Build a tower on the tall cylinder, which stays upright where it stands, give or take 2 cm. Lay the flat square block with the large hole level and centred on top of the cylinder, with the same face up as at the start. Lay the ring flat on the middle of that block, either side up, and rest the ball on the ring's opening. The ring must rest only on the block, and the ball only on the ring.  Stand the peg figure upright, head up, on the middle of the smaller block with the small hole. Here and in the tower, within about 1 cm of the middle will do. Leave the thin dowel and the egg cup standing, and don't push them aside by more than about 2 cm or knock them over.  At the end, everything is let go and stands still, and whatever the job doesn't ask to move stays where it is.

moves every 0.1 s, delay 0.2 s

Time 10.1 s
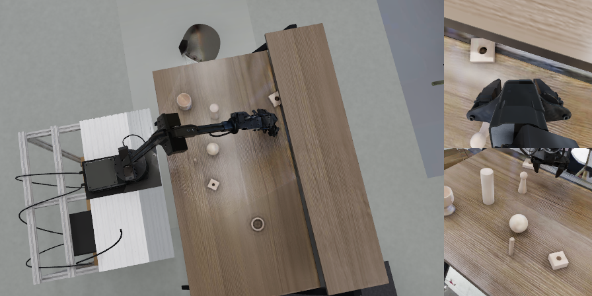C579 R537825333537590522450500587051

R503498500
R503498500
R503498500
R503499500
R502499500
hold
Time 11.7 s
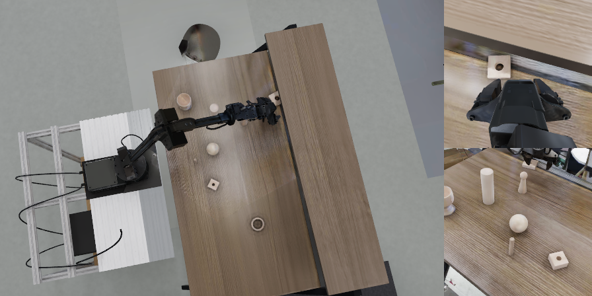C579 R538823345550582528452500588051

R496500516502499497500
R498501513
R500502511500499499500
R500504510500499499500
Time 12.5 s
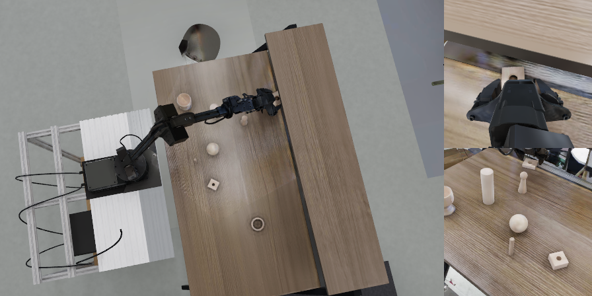C579 R539824352556576531453499588051

R498502504
R498500503
R498501503
R499500503
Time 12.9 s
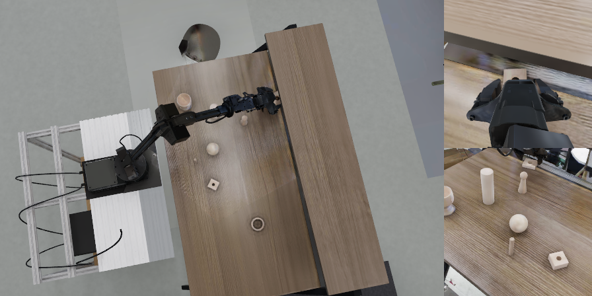C579 R539825353557576532453499588051

R498501502
R499500502
hold
hold
hold
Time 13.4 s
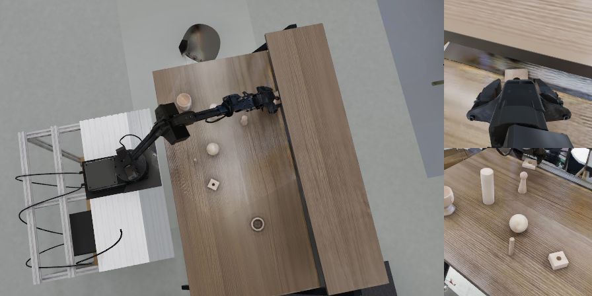C579 R539824354557576532452499588051

hold
R503505503
R507509504
R507511506
R506510504
R504508504
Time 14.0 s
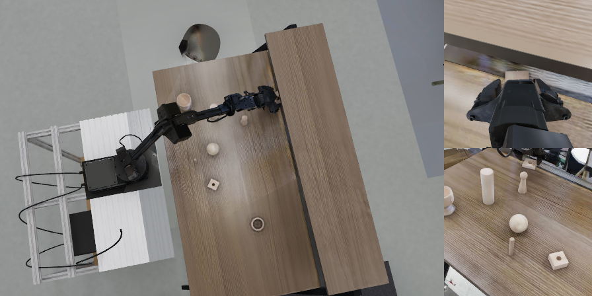C579 R541827355557576532452499588051

R504506503
R504506503
R504505503
R504505502
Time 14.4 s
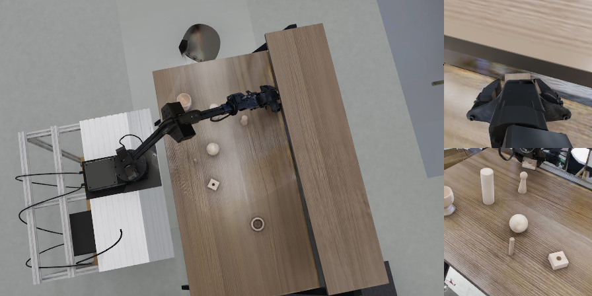C579 R542829356557576532452499588051

R502503501
R500502500
hold
hold
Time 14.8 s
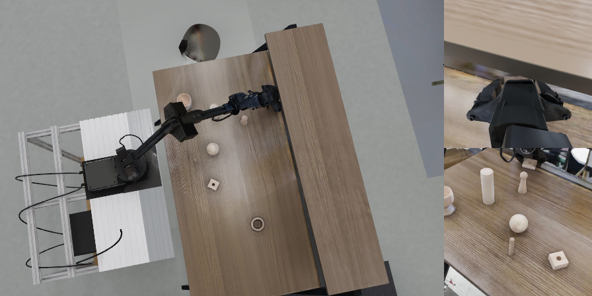C579 R544831357557576532452499588051

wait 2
R500500500500499500460
R500500500500499500460
R500500500500499500460
R500501500499499500460
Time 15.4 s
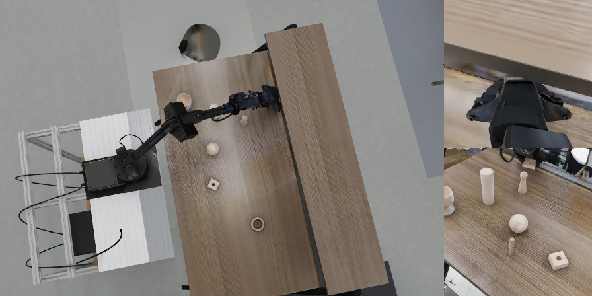C579 R544830357557575532452499588043

R500501500500500500460
R492491495
R485482491
R481476491
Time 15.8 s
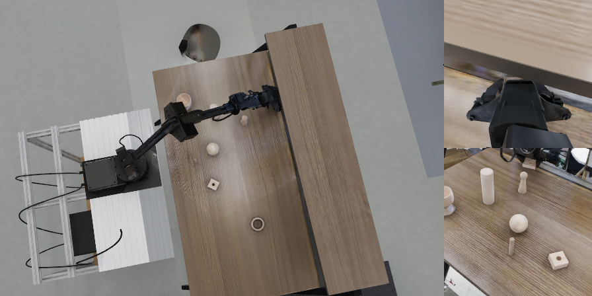C579 R544830357557576532452500587043

R483471491
R491478495
R498486498
R501493499
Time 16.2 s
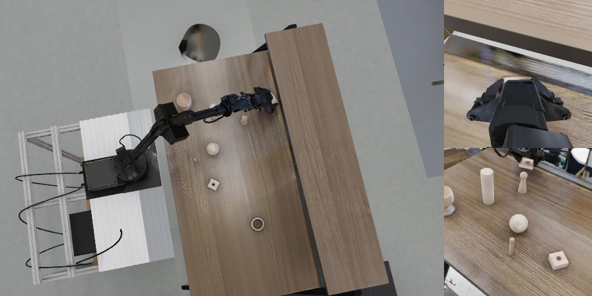C579 R536824353556577531451500587043

R501497499
R501496500
R501496499
R500497500
R500497500
hold
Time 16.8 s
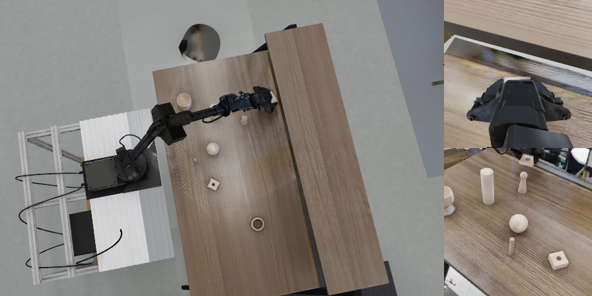C579 R536823353556576532451500587043

hold
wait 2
R490491495
R480482491
R475476491
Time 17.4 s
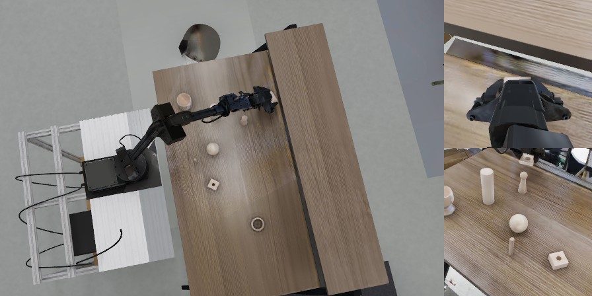C579 R535823353556576532451500587043

R474475492
R472478494
R472480496
R471481497
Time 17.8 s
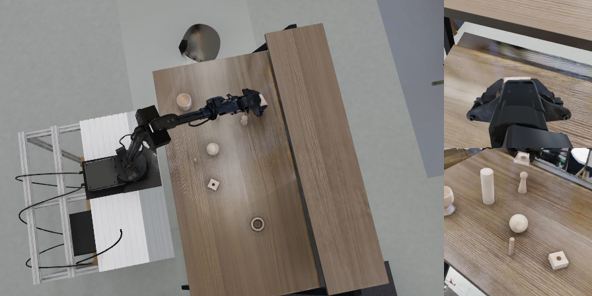C579 R524815348556577531452499588043

R469481496
R468482497
R468482497
R467483497
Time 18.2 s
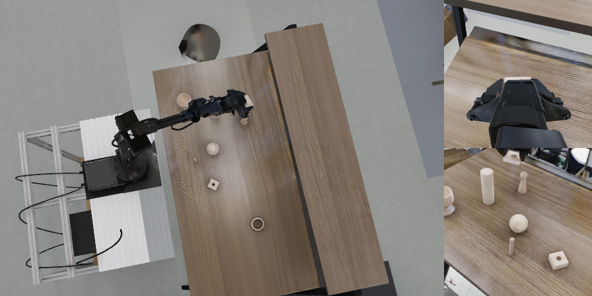C579 R512809346557576532453499588043

R467484497500500500490
R467486497
R470489498
R478492499
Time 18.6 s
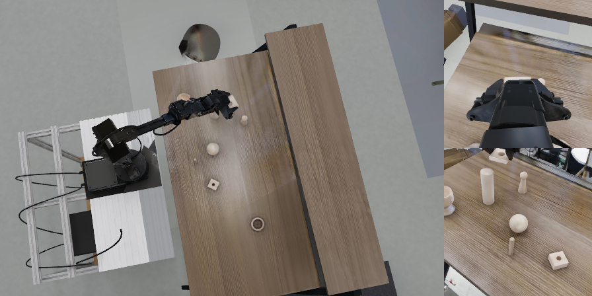C579 R502804344558575532453499589043

R482500499
R485506498
R489506499
R495506501
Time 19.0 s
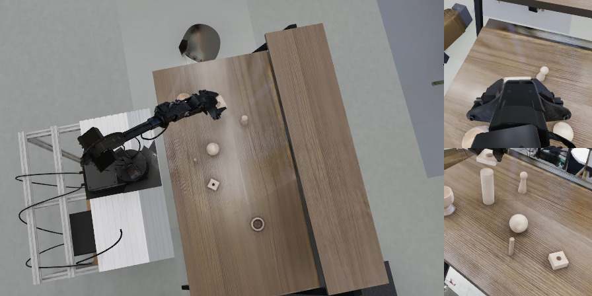C579 R494802342557576532453499588043

R499507501
R498509501
R499510501
R500508501
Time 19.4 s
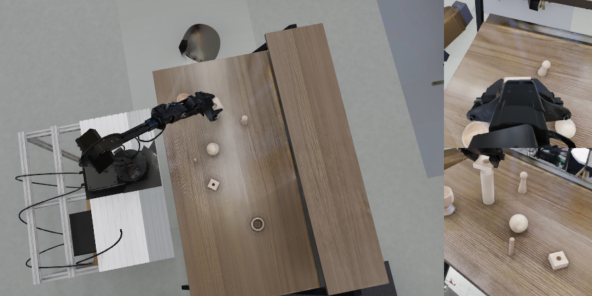C579 R492804342557575532453499588043

R499510501
R499512500
R499509500
R500505500
